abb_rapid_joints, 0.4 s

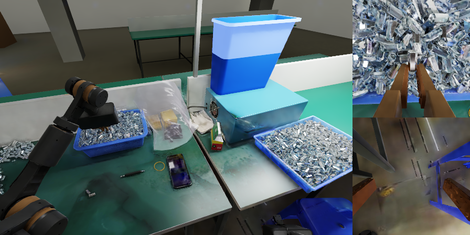R joints 117 -89 74 77 -9 -51 -158, 512 -419 -257, 52 -1 -85, -2 -100 0, 72. L joints -161 -103 115 -75 6 104 -38, 763 293 135, 42 9 -90, 22 -98 0, 8. Base. Camera 224 -1 590, 80 -1 -60, -3 -100 -2
T_ROB_R: MoveAbsJ [117.3,-89.5,74.2,77.2,-9.4,-51.4,-158.5], vmax, fine, tool0;
T_ROB_R: g_MoveTo 72.0;
T_ROB_L: MoveAbsJ [-161.4,-103.3,115.0,-75.1,6.1,104.3,-38.3], vmax, fine, tool0;
T_ROB_L: g_MoveTo 7.6;
Set_base [0.0,0.0,0.0];

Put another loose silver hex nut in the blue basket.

T_ROB_L: MoveAbsJ [-160.7,-103.3,115.3,-74.4,6.7,103.5,-38.8], vmax, fine, tool0;
T_ROB_L: g_MoveTo 22.6;
